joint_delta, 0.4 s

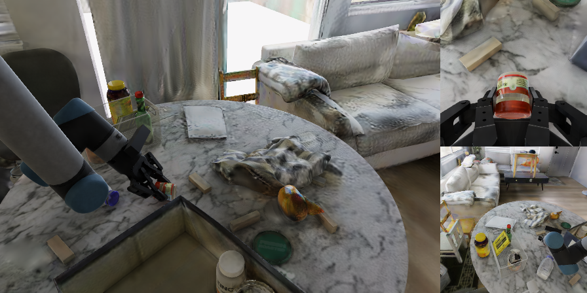R joints -188 -57 132 -191 -120 44, 518 -63 31, 32 -56 -77, -86 -51 0, 40. Camera 143 -511 572, 66 47 -58, 58 -82 0

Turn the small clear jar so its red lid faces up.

R388376404928744463490
